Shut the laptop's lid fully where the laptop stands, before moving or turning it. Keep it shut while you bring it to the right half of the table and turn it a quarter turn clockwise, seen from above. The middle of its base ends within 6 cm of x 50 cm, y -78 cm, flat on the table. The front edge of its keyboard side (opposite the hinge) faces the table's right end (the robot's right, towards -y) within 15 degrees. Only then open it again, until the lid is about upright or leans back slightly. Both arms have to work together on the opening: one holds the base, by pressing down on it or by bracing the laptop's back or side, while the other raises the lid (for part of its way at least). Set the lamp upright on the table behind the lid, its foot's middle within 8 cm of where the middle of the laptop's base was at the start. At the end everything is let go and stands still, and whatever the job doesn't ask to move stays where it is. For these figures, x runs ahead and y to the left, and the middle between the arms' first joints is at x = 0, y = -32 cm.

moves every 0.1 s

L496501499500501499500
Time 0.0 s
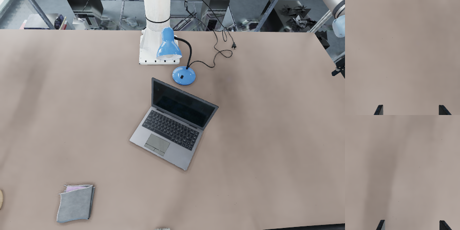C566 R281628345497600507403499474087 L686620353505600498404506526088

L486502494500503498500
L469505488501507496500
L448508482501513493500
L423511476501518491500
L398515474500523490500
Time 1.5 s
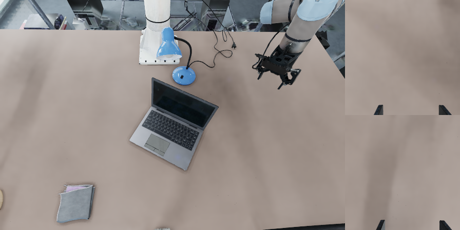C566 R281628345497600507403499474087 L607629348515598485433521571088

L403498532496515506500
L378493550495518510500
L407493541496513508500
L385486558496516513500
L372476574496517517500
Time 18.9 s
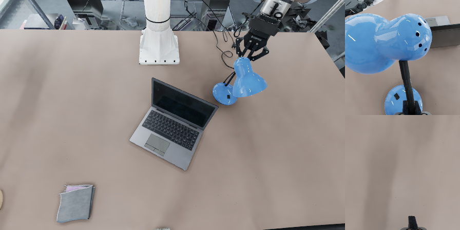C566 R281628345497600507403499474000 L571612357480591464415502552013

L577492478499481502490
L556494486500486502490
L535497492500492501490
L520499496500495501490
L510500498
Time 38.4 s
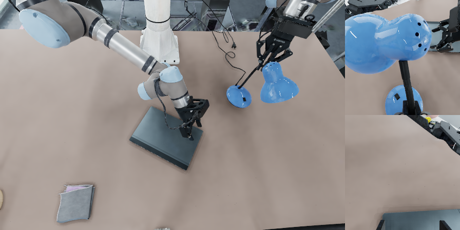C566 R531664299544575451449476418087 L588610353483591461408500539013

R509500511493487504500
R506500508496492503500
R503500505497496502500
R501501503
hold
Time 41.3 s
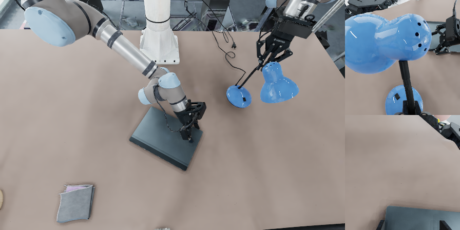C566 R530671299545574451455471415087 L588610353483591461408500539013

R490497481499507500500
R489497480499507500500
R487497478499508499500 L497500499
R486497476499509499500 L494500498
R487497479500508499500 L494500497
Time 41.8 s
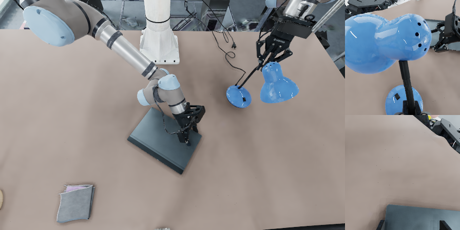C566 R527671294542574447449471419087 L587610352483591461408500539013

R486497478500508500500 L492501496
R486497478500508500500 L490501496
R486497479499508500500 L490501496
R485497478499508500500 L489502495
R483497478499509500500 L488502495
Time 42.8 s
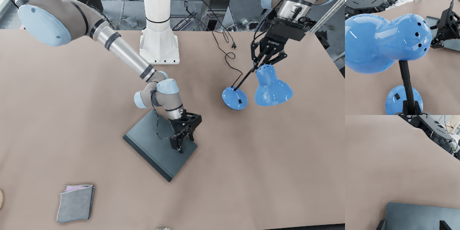C566 R519671284533574441436471429087 L581610349483590461408500539013

R479498479500509500500 L487502494
R480498480500509500500 L488502494
R479498480500509500500 L487502494
R478499481500510500500 L487502494
R479499482500509500500 L487502494
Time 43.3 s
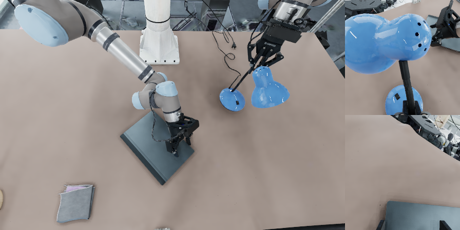C566 R514671279527574438430471435087 L577610347483590461408500539013

R478499482499509501500 L486502494
R477499482499509501500 L486502494
R478499482499509501500 L487502494
R476499482500509501500 L486502494
R476499483500510501500 L486501493
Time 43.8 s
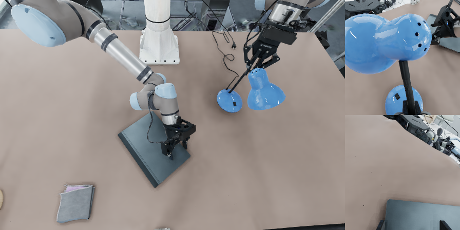C566 R509671276522574436425471441087 L574611346483590461408500539013

R477499484500509500500 L486501494
R476499484500509500500 L485501493
R475499484500509500500 L485502493
R476499485500509501500 L486502493
R475498485500509501500 L485502493
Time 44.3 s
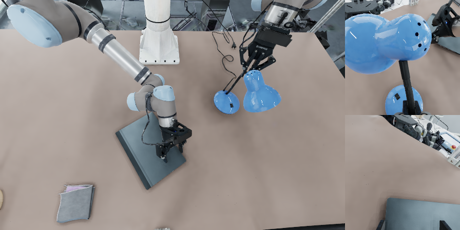C566 R502671272516574435420471448087 L569611343483590461408500539013

R475498486500509501500 L485502493
R476498486500509501500 L485502493
R475499487500509501500 L485502493
R475499487500509500500 L485502493
R475499487500509500500 L485502493
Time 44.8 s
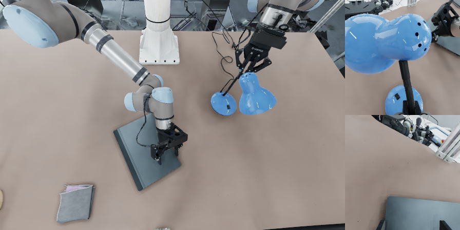C566 R497671269510574434416471455087 L565611341483590461408500539013

R475499488500509500500 L485502494
R476499489500508501500 L486501494
R477499490500508501500 L487501494
R479499491501507501500 L488501495
R481499491501507501500 L489502495
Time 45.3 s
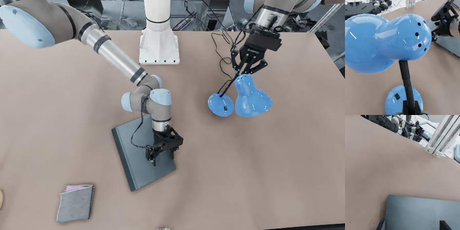C566 R491671267504575434412471462087 L561611339483590461408500539013

R481499492501506501500 L490502496
R483499493500505500500 L490502496
R484499494500505500500 L491501496
R485499494500504500500 L492501497
R486499494500504501500 L493501497
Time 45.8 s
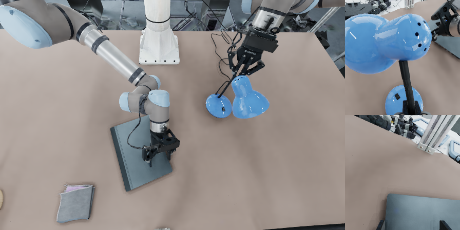C566 R487671266501575434410471466087 L558611338483590461408500539013

R488499494500504501500 L494501498
R488499495500503501500 L494502498
R489499495500503501500 L495502498
R489499495 L495502498
R490499495500503500500 L495501498
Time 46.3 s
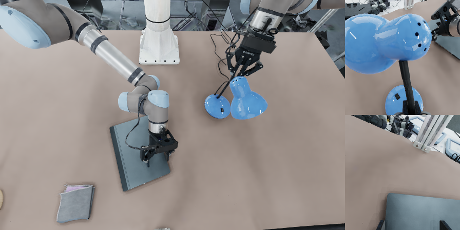C566 R485671265498576434410471469087 L557611337483590461408500539013

R490500495 L495501498
R491499495 L496501499
R491499496500502500500 L496501499
R491499496 L496501499
R491499496500502501500 L496501499
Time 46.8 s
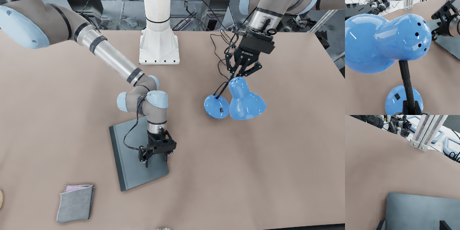C566 R483671265497576435409471470087 L555611336483590461408500539013

R492499496 L496501499
R492499496500503501500 L497501499
R492499496 L497502499
R492499495 L497502499
R492499495 L496502499
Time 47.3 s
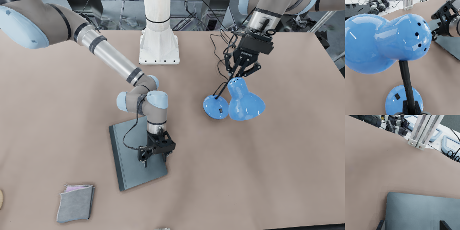C566 R482671265496576435409471472087 L555611336483591461408500539013

R492499495 L497501499
R493499496 L497501499
R494499496 L498501500
R495499497
R495499497
R496499497
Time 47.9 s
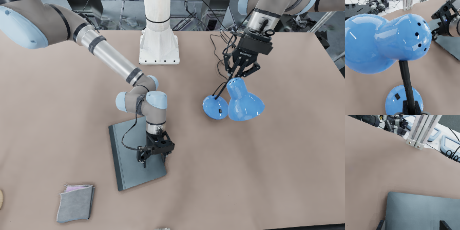C566 R481671264495576435409471472087 L554611336483591461408500539013

R496499497
R497499497
R497499497
R497499497
R497499497
R499500498
R499500498
R499500498
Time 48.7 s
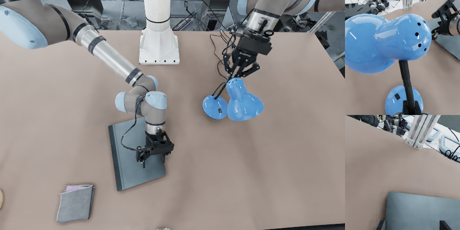C566 R480671264495576435409471472087 L554612336484591461408500539013

R499500498
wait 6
R502499500
R504499501
R506497502
R508496502
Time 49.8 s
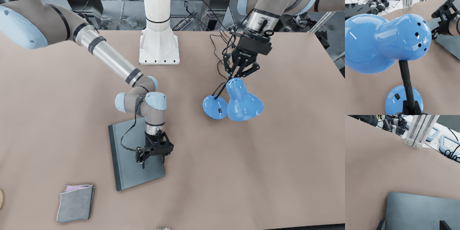C566 R480671263495576435409470473087 L554612336484591461408500539013

R509491503
R510487503
R510481503500500499460
R508478503500500499460
R505477502500501499460
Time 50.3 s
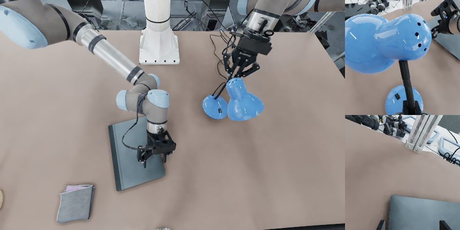C566 R482667264495576435408470473081 L554612336484591461408500539013

R502478502
R502484502500500499460
R502489502500500500460
R502494502500500500460
R502497501500500500460
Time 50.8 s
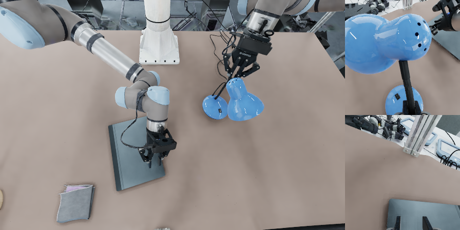C566 R482662264494576435408470474039 L554612336484591461408500539013

R502498501500500500460
R502499501500499499473
R502499501500499499486
R502499501500499499492
hold
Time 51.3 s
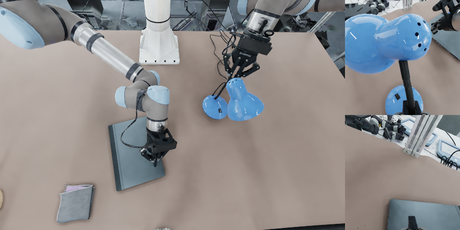C566 R482662264495575435408471473000 L554612336484591461408500539013

hold
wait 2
R498501500501501500500
R495502500501503498500
R490503499502507495500
R483505498503511490500
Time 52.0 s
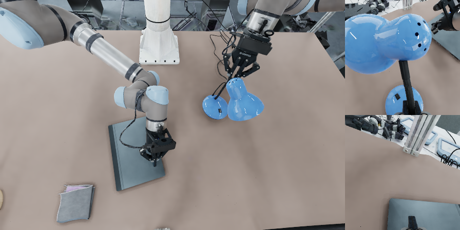C566 R481662264495576435407473475000 L554612336484591461408500539013

R476507498504515486500
R469508498505519482500
R462508499506523478500
R457509500507527475500
R452508501508530473500
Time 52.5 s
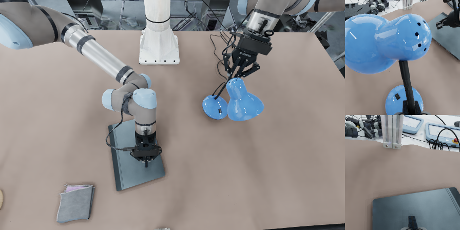C566 R472665264498580441400492494000 L554612336484591461408500539013

R449508502509534472500
R446506504510536471500
R444505506511538470500
R443503508512539470500
R443501511512540470500
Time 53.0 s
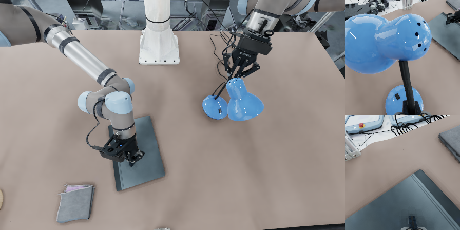C566 R455667265502586450407521531000 L554612336484591461408500539013

R444499513513541471500
R445497514513540472500
R448495516513540474500
R451494516513538476500
R455493517513536478500
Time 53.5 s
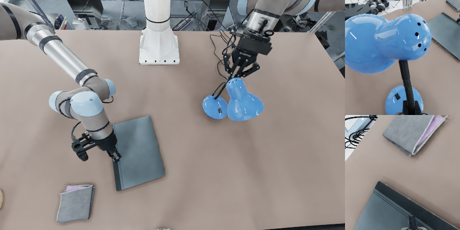C566 R440666269508591458434536565000 L554612336484591461408500539013

R459493517512533481500
R464492516511529483500
R470493514509525486500
R476494511507520489500
R483495508505514492500
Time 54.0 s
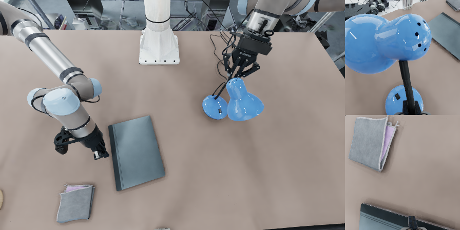C566 R428664274514593466466537587000 L554612336484591461408500539013

R489497505503509495500
R494498503502505497500
R497498501501503498500
R499499501
hold
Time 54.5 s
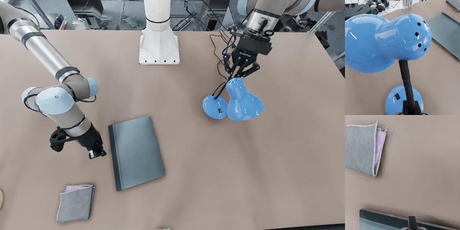C566 R426664275515593467473536589000 L554612336484591461408500539013

hold
hold
hold
R499505497 L497500498
R497511495 L495500497
R496516492499499500500 L492500496
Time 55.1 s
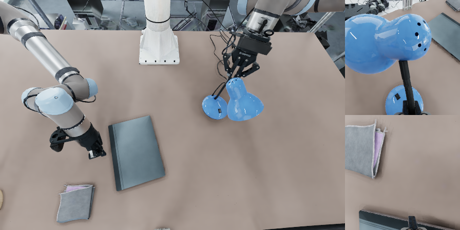C566 R426664275515593467474536590000 L554612336483591461408500539013

R497515492 L492501496
R499517494 L494501497
R501520497 L496501498
R503519499 L497502499
R505518501 L498502500
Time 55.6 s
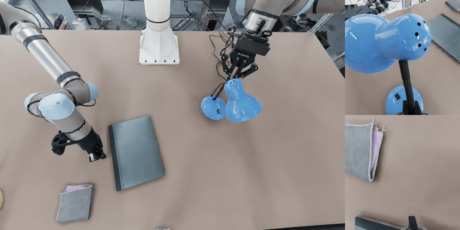C566 R425669273516593466473537589000 L552611335483591461408500539013

R506516502
R507512502
R507508502
R508505503
R508503503
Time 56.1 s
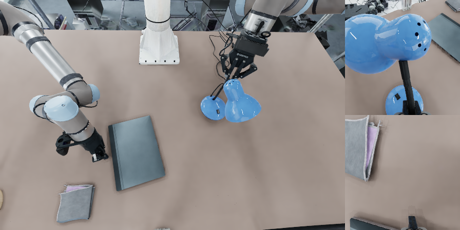C566 R426672273516593466473537589000 L551612335484591461408500539013

R508502503
R508501504
R508501504
R508500505
R510500506500501500500
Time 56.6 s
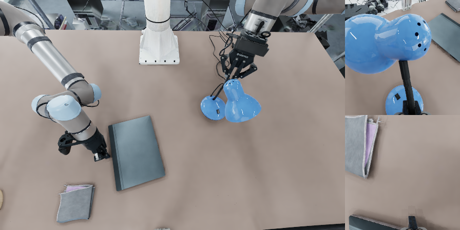C566 R427673274515593466473537589000 L551612335484591461408500539013

R510500506
R511500507
R511500507501501501500
R512500507
R512500507
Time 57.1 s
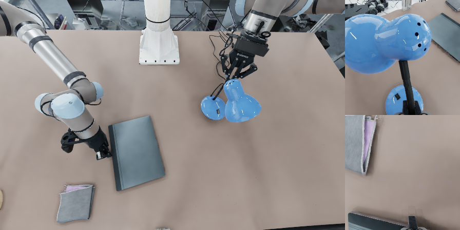C566 R429673275514593466474536590000 L552612335484591461408500539013

R514500508501501500500
R516500510
R513499508
R509499506
R505498504
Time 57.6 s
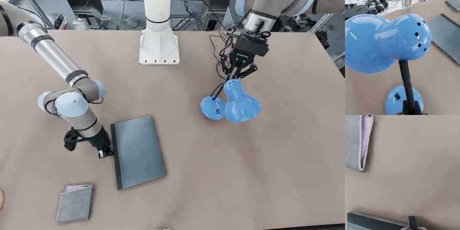C566 R431673276514593467475536590000 L552612335484591461408500539013

R501497502
R500495501
R498493501
R498491500
R498491499
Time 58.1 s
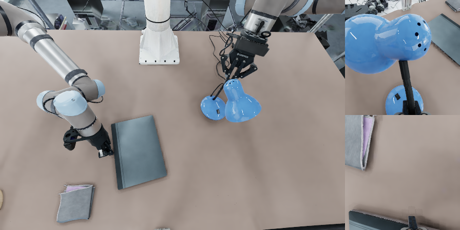C566 R431671277514593467475536590000 L552612335484591461408500539013

R497491499500500500540
R498491500500500500540
R499492500500500500540
R499492500501500501540
R500493500501500501540
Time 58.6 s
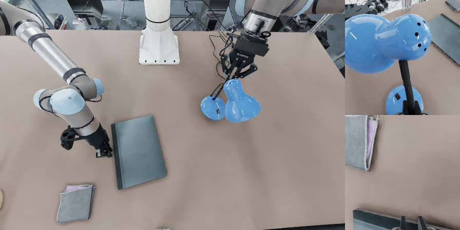C566 R431668277514593467476536590031 L552612335484591461408500539013

R500494500500500501540
R500494500500500500540
R501495500500500500540
R500496500500500500540
R499496500500500500527
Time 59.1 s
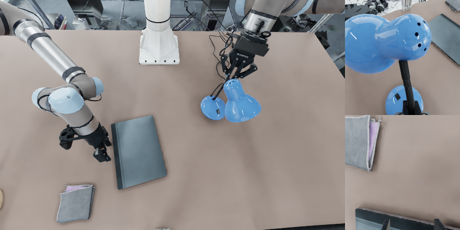C566 R431667277514593467476535590076 L552612335484591461408500539013

R499496500500500500514
R499496500500500500508
R499496500
R500496500
R500497500
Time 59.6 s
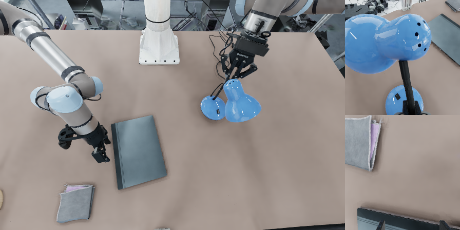C566 R431665277514593467476536590087 L551612335483591461408500539013

R500497500
R500497500
R499496500
R499497500
R499498500
